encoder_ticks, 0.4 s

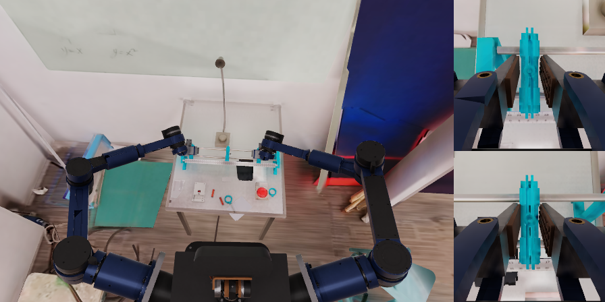R joints -6 72 -64 64 60 75, 602 -151 103, 50 -3 -87, -5 -100 1, 18. L joints 8 63 -69 114 -54 114, 615 195 104, 50 -2 -87, -4 -100 0, 21. Camera -89 18 1334, 50 0 -87, 1 -100 1
1981,2868,1322,2776,2727,2899,18,2134,2762,1261,3346,1430,3343,21

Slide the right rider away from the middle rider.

1976,2842,1297,2773,2722,2898,12,2135,2761,1262,3345,1433,3355,16
